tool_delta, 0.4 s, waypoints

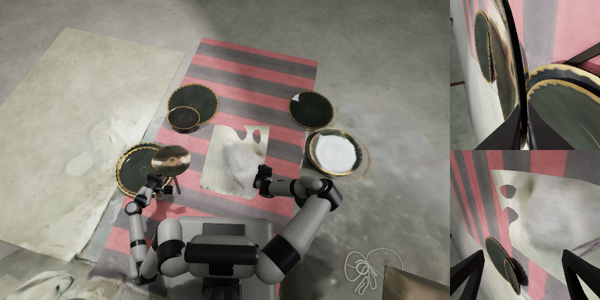R 187 1165 427, 10 69 72, -21 72 -66, 73. L -332 1244 441, 32 53 78, -14 84 -52, 5. Camera 1389, 0 90 43, 100 0 0

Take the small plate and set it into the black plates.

R544484503495509504515 L460520476502484493495
